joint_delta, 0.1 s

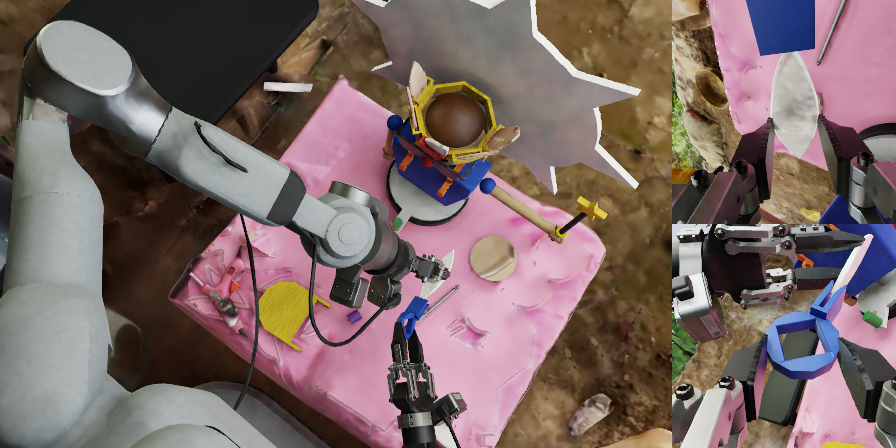R joints -68 39 -34 104 88 31 -23, 319 -5 188, 70 71 -4, 35 -40 -85, 46. L joints -16 -45 82 -113 33 6 37, 429 12 171, 37 -43 -83, -14 85 -50, 28. Camera 158 -1 1275, 20 16 -97, 64 -77 0

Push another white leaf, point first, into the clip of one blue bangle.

R501500501499500501501454 L499501500499501500500472
